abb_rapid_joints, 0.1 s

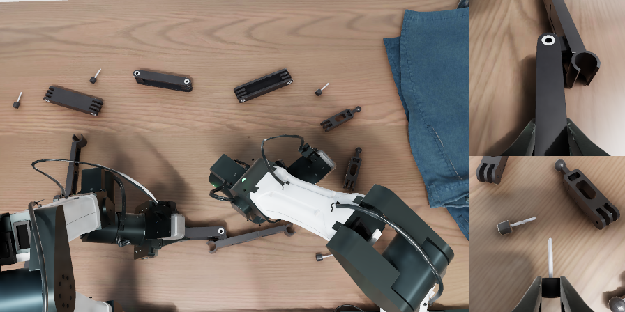R joints 49 111 64 -53 43 104, 281 -109 51, 43 -55 -71, -79 -61 0, 12. L joints 6 98 28 -29 53 100, 187 136 25, 1 -81 -59, -100 -2 1, 19. Camera 30 19 907, 34 1 -94, -2 -100 -2
T_ROB_R: MoveAbsJ [49.0,110.6,64.0,-53.1,43.4,104.0], vmax, fine, tool0;
T_ROB_R: g_MoveTo 12.4;
T_ROB_L: MoveAbsJ [5.6,97.7,28.4,-29.5,53.3,100.0], vmax, fine, tool0;
T_ROB_L: g_MoveTo 19.3;

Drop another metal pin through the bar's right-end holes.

T_ROB_R: MoveAbsJ [47.9,105.5,72.5,-61.6,32.1,102.7], vmax, fine, tool0;
T_ROB_R: g_MoveTo 8.5;
T_ROB_L: g_MoveTo 11.4;
